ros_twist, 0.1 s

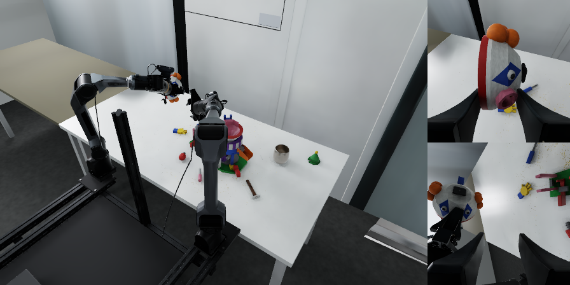R 350 73 256, 28 78 -56, -22 -52 -83, 44. L 390 234 283, 71 38 -59, 41 -91 -9, 46. Camera -458 -636 948, 63 45 -63, 59 -81 1

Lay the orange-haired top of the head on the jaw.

right_twist: {linear: {x: 0.063, y: 0.078, z: 0.030}, angular: {x: 0.44, y: 0.13, z: -0.03}}
right_gripper: {position: 0.045}
left_twist: {linear: {x: 0.003, y: 0.001, z: 0.001}, angular: {x: 0.00, y: 0.00, z: 0.00}}
left_gripper: {position: 0.033}
